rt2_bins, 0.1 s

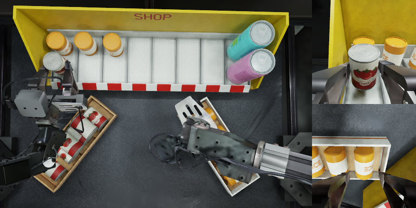R 136 -146 73, 13 -23 -97, 84 55 -2, 51. L 269 217 144, 97 -1 -26, -1 -100 1, 40. Camera 149 -2 708, 5 -3 -100, 0 -100 3

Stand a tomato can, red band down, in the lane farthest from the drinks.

0 128 128 128 128 128 128 12 128 127 126 128 128 128 120
